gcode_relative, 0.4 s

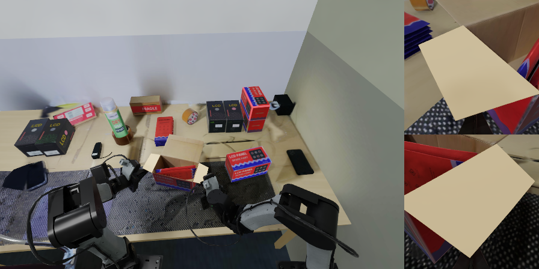R 289 63 65, 80 46 -37, 50 -86 1, 0. L 341 325 83, 70 -62 -34, -67 -74 -2, 0. Camera -106 49 810, 68 3 -73, 4 -100 -1

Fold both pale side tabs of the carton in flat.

T1 G91 G1 X12.3 Y10.1 Z49.3 A-7.2 B-2.4 C10.4 S0.0
T2 G91 G1 X5.3 Y-15.4 Z23.5 A4.8 B2.4 C-11.1 S0.0
